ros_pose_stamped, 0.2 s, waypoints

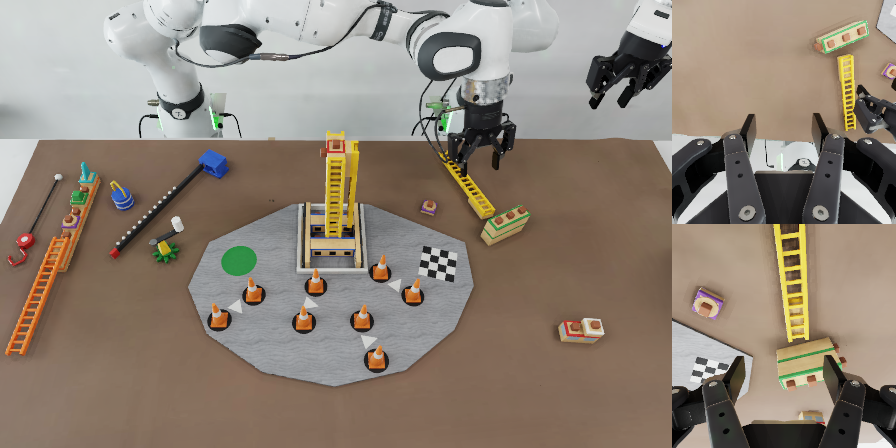R 349 314 121, 30 14 -94, -20 98 8, 71. L 354 505 314, 0 -1 -100, 7 -100 1, 55. Camera 1055 -45 890, -59 4 -81, 3 100 3
right_pose: {position: {x: 0.3492, y: 0.3139, z: 0.1206}, orientation: {x: -0.095, y: 0.981, z: 0.058, w: 0.159}}
right_gripper: {position: 0.0712}
left_pose: {position: {x: 0.3537, y: 0.5046, z: 0.3145}, orientation: {x: 0.999, y: 0.035, z: -0.002, w: 0.004}}
left_gripper: {position: 0.0547}

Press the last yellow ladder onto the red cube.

right_pose: {position: {x: 0.3582, y: 0.3428, z: 0.0827}, orientation: {x: -0.153, y: 0.972, z: 0.043, w: 0.172}}
right_gripper: {position: 0.0719}
left_pose: {position: {x: 0.3537, y: 0.5054, z: 0.3148}, orientation: {x: 0.999, y: 0.038, z: -0.003, w: 0.002}}
left_gripper: {position: 0.0543}
